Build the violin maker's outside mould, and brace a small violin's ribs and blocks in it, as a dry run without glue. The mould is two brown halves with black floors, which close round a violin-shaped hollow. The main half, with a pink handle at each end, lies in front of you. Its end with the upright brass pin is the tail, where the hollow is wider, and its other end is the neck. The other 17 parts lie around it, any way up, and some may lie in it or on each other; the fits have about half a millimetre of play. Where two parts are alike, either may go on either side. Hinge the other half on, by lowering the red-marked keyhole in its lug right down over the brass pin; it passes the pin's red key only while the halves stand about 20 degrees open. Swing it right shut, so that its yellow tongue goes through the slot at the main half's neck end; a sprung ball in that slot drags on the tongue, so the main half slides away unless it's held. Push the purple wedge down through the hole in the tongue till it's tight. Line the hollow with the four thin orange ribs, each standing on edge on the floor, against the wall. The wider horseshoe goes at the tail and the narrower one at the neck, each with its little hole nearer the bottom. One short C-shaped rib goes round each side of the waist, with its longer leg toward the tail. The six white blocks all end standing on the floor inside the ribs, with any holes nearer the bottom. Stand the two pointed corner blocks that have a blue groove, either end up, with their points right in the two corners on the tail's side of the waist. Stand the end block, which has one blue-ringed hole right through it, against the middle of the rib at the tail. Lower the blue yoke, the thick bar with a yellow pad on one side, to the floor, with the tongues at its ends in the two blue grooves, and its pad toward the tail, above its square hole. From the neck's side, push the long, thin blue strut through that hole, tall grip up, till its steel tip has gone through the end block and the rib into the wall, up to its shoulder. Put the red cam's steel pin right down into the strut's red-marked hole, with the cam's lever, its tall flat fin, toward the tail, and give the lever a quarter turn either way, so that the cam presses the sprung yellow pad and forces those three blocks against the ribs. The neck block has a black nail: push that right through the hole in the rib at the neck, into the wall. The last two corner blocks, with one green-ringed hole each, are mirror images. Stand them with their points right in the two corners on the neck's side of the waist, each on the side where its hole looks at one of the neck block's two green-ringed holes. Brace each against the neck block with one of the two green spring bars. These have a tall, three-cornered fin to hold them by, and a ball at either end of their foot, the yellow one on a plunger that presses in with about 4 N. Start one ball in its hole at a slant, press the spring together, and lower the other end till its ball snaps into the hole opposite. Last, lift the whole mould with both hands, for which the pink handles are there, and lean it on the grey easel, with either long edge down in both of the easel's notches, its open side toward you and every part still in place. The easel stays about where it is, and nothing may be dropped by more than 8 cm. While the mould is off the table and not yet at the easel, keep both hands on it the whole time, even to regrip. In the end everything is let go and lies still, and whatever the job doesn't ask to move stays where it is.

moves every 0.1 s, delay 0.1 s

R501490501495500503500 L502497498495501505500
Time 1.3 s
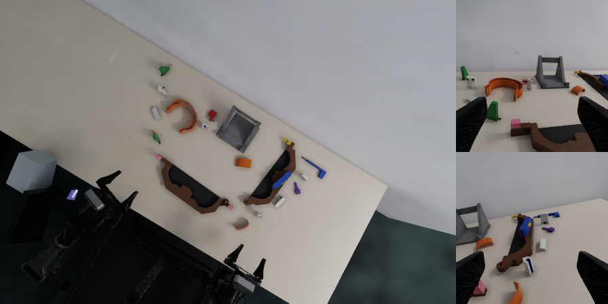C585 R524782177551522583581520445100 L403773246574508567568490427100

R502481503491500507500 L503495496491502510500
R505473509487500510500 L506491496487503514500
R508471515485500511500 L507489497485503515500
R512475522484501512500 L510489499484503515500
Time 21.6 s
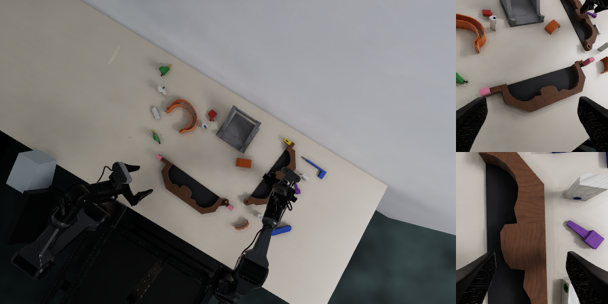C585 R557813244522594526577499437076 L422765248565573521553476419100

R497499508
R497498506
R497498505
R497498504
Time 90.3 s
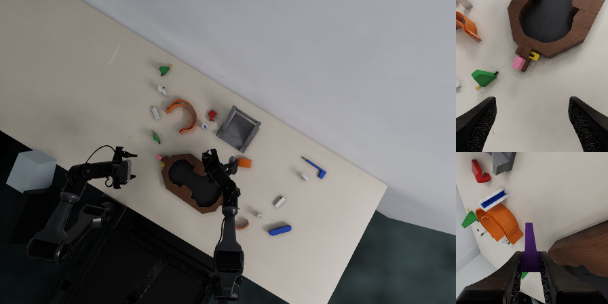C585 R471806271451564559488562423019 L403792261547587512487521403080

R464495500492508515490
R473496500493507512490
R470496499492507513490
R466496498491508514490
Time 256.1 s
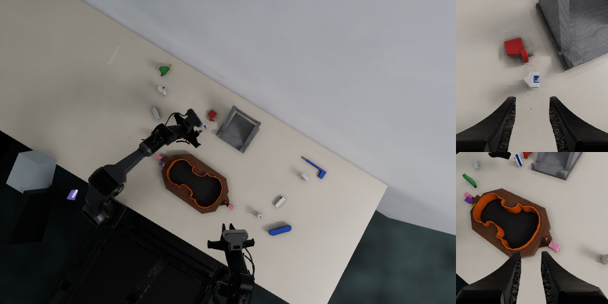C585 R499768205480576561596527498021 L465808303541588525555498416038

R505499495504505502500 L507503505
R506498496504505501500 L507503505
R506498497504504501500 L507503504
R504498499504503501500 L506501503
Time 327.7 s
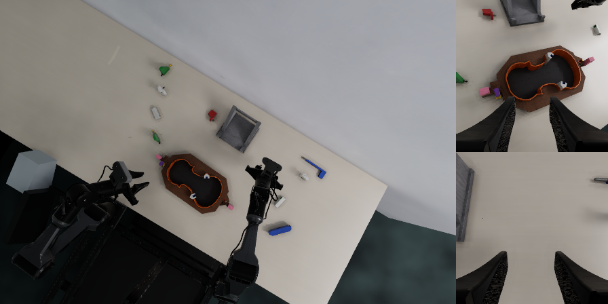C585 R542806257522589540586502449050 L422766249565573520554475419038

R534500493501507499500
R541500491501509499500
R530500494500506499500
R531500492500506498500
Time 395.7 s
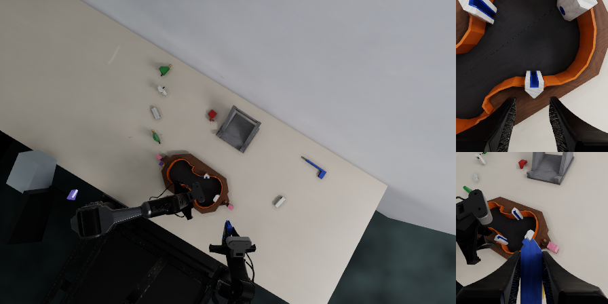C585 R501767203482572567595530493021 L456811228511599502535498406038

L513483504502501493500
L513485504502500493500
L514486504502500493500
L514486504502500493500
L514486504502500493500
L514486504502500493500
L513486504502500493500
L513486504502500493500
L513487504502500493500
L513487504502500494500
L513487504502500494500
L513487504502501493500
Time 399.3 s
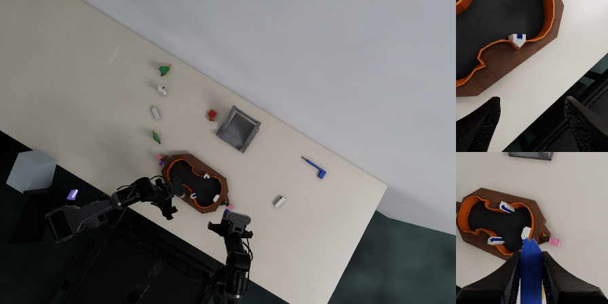C585 R499775214486587546591529472021 L443790224523593471535464413075

R491520525489508494490 L502482501493499486500
R489521528489509494490 L502483502493499486500
R487522529491509493490 L503485503493499485500
R484523529493509492490 L505488505494498484500
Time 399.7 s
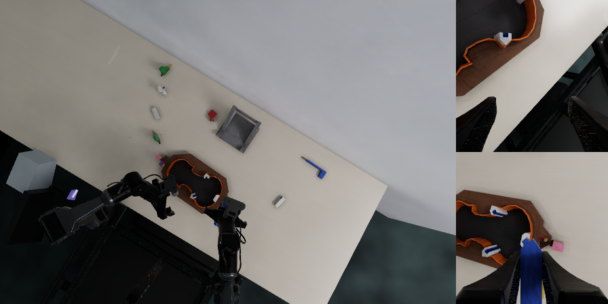C585 R496781222494593537589522461021 L441786223533586460531451419080

R482523529494509491490 L506490506495498483500
R478523529496509491490 L508493508496497483500
R477523529498508491490 L509496511497496483500
R476523527499508491490 L510498513498496483500
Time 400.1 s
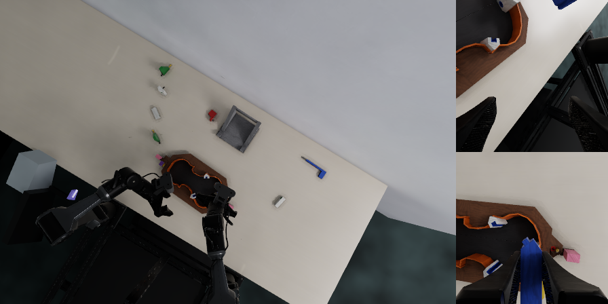C585 R489789231505595531587511452021 L441785222545575452524438425080

R474523526501507491490 L511502518499494482500
R473523525502506491490 L511507523500492481500
R477519520503505492490 L510509523501491484500
R479517517503504494490 L509515528504488484500
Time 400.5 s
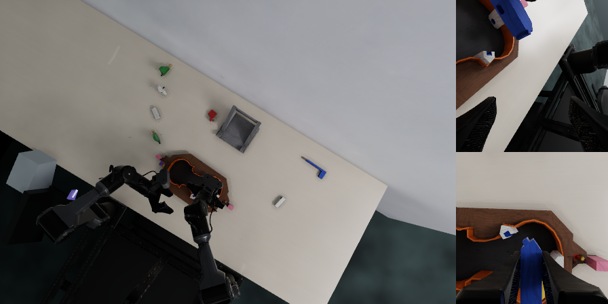C585 R480797239515594530584504445021 L443787224559562449516429431080

R481516515504503494490 L508520533506486483500
R487511511503501496490 L506516528506488488500
R494505507502500497490 L503516528508489491500
R498500504 L501516526508489494500
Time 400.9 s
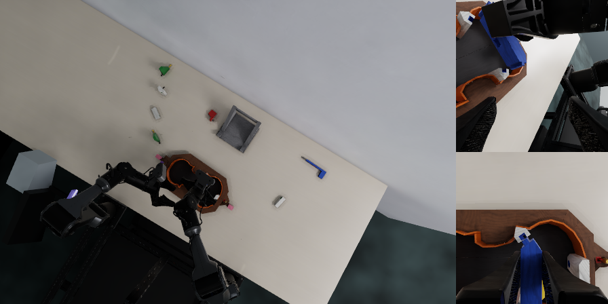C585 R475802242520593531582502443021 L444792230574552457512427433080

R500498504 L499519525508489495500
R500499503 L498518524507490497500
R500499503 L499512519506493498500
R500500502 L500511516506494499500
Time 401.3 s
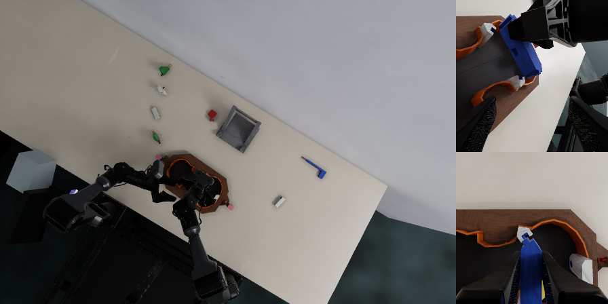C585 R474802243520593532582502443021 L444796235581549467514429431080

R500500502 L500511513506495500500
R500500502 L500512512505495501500
R500500502 L499512512505495501500
R500500502 L499511512505495501500
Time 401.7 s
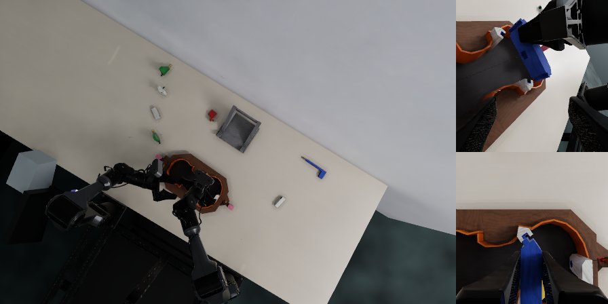C585 R474802243520593532582502443021 L444799237583548471516430430080

R500499502 L499511512505496502500
L499509511504497502500
L499507509504497502500
L499505507503498502500
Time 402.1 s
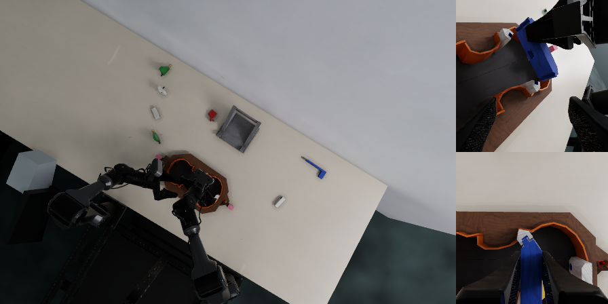C585 R475802243521592532582501443021 L444801239584548474518431430080

L499504507503498502500
L499503507503499502500
L499503506503499502500
L499504506503499502500
L499503506503499502500
L499503506503499502500
L499503506503499502500
L499504506503499502500
L499503506503499502500
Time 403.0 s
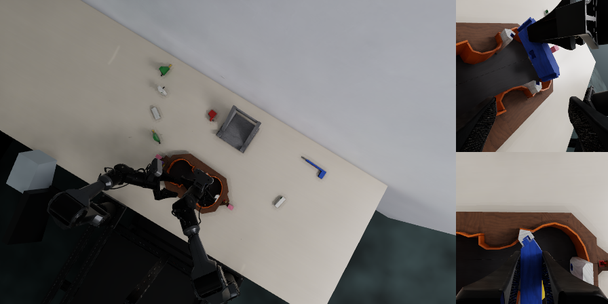C585 R474802244521592533582501443021 L444802239584548475519432429080

L499502505
L500502505
L500501504
L500501504
L500501504
L500501505
L500501505
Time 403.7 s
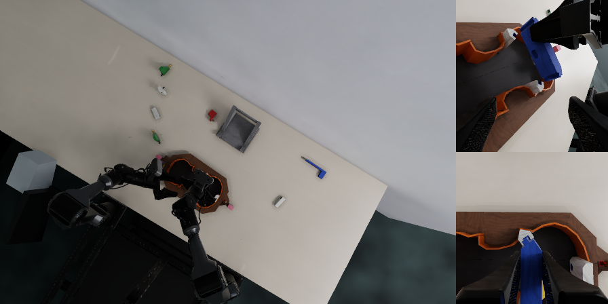C585 R474802244521592533582501443021 L444802239584549476520432429080

L500501504
L500500503
L500500503
L500500503
L500500503
L500500503
L500500503
L500500503
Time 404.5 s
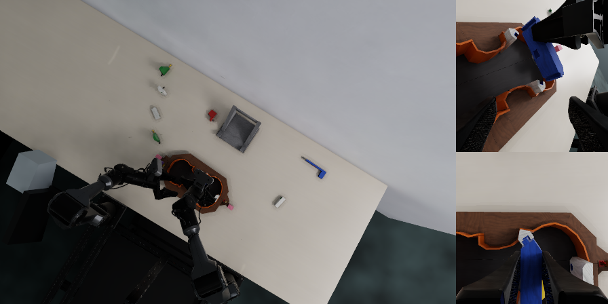C585 R474802244521592533582501443021 L444802240583550477520433429080

L501500502
L501499502
L501499502
R501502500 L501499502
R501503500 L501499502
R501504500 L501499502
R502504499 L501499502
R501504499 L501499501
R501504499
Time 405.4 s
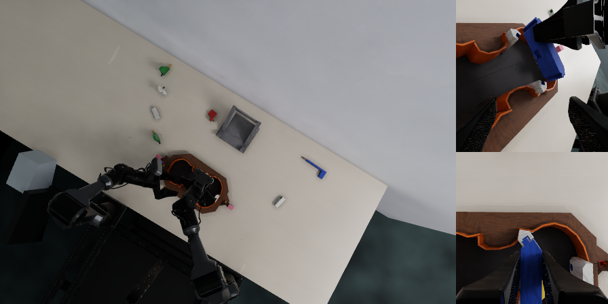C585 R475802244521592533582501443021 L444803240583550477521433428080

R501504499
R501503499
R500503499
R500503499
R500503499
R500503499
R501503499
R500502500
R500501500
hold
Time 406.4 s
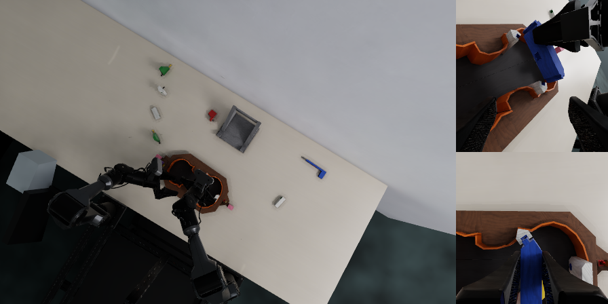C585 R475803243522592532582500443021 L444803240583550477521434428080

hold
R500502501
R500502501
R500503501
R500503501
R500503501
R500502501
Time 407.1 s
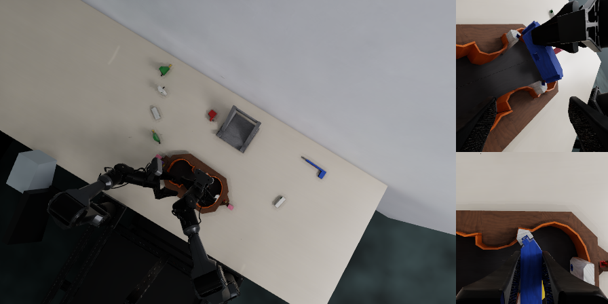C585 R475803243521592532583501444021 L444803240583550477521434428080

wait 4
R501500501500501500490
R502500501
R502501501
hold
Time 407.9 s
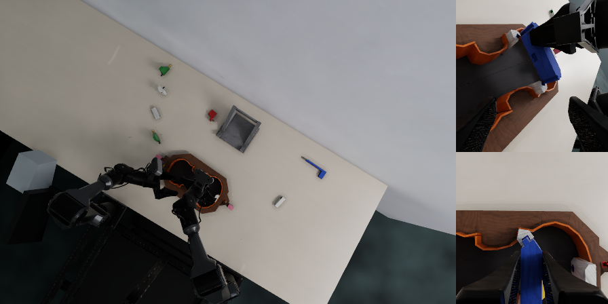C585 R475804244521592532582501443021 L444803240583550477521434428080

R501501501
hold
R501501501
R501502500
R501502500
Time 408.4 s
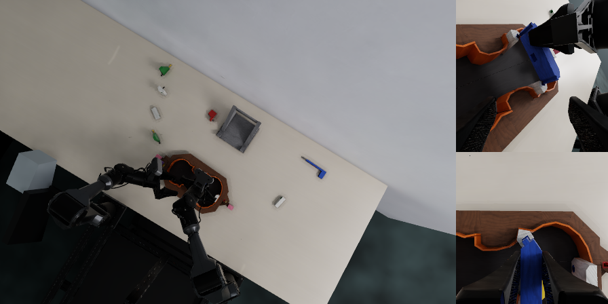C585 R475805244522592532582501443021 L444803240583550477521434428080

R501503500
R501502500
R501502500
hold
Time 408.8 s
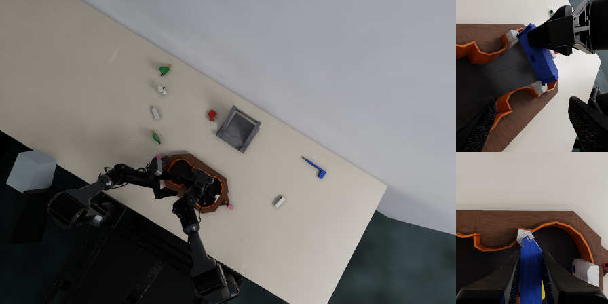C585 R475805244522592532582501443021 L444803240583550477521434428080

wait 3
R500500499
R498500498501500500490
R498499498
R497499499
R497497500
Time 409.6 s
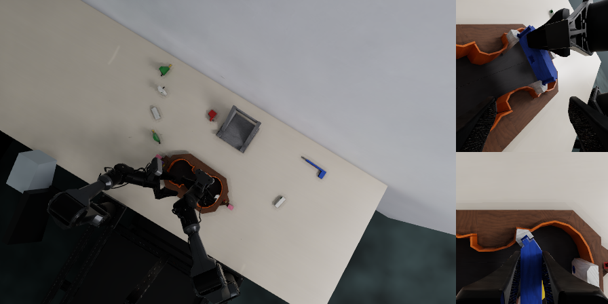C585 R475806243522592532582501442021 L444803240583550477521434428080

R498497500
R498497500
R498497500
R498497500
R498497500
R498497499
R498497500
R499497500
R499497500
R499497500
R499497500
R499497500
R499497500
R499498500
hold
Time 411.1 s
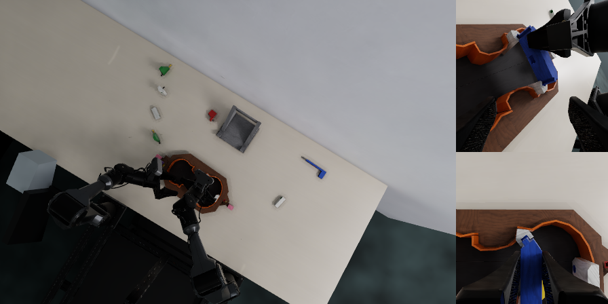C585 R475806243522592533582501443021 L444803240583550477521434428080

hold
hold
R500499500
R500498500501500499490
hold
R500499499
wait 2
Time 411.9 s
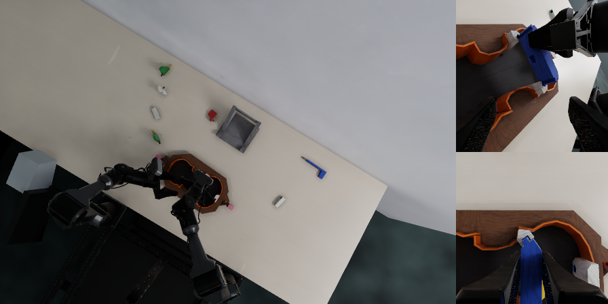C585 R474805243522591534582501443021 L444803240583550477521434428080

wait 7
R500500499
R500501499
R499502499
R499503500
R499503500
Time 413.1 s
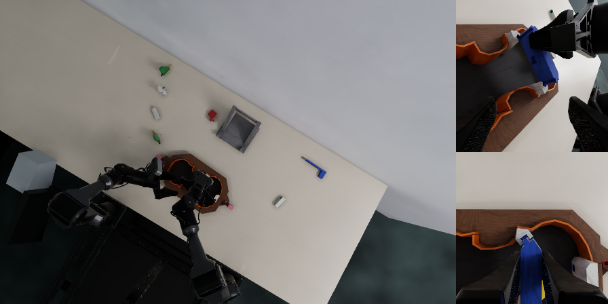C585 R474806243523591534582501443021 L444803240583550477521434428080

R501504500
R502504501499501500490
R502504501
R501504501
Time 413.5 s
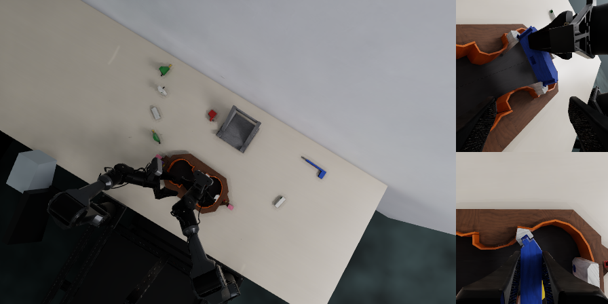C585 R474806243523591534582501443021 L444803240583550477521434428080

R500504501
R500504501
R500504501
R500504501
R500503501
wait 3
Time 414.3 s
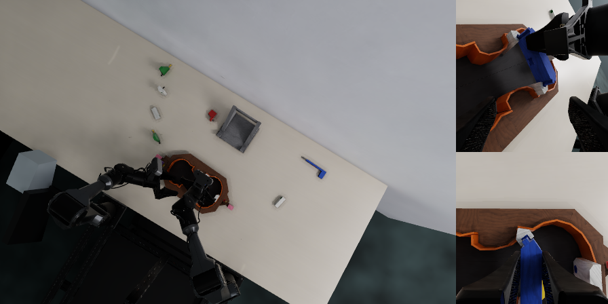C585 R474807243523591533582500443021 L444803240583550477521434428080

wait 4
R501501499499500501490
R501503499
R501505500498500502490
R501506500497500502490
R501507500497499502490
R501507500497499502490
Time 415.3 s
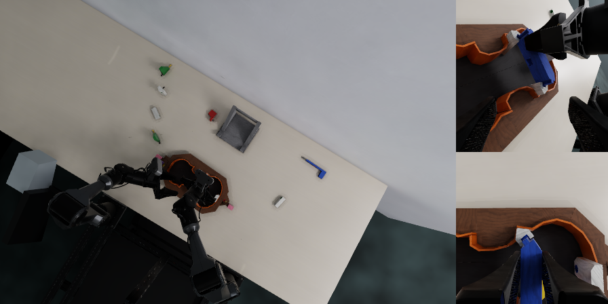C585 R474808243522592532581501442021 L444803240583550477521434428080

R501507500
R501508501498499502490
R500509501
R500510501
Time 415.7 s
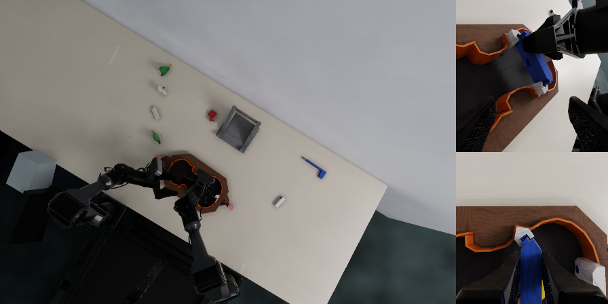C585 R475810243520593529581501442021 L444803240583550477521434428080

R500509500
R500509500
R500510499
R500509499
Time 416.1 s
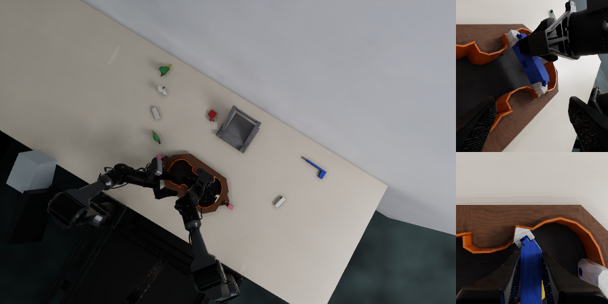C585 R475812244519594529582501442021 L444803240583550477521434428080

R501510499
R500511499
R500510499
R500510499
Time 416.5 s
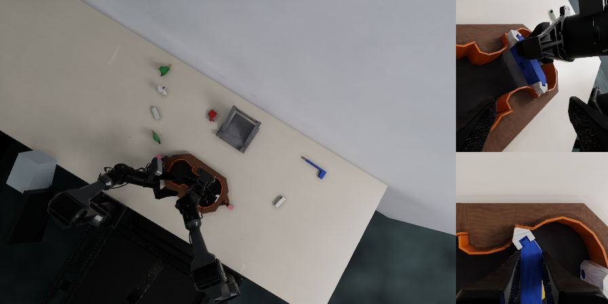C585 R475814244519594529582501443021 L444803240583550477521434428080

R501511499
R500511499
R500512499
R500510500
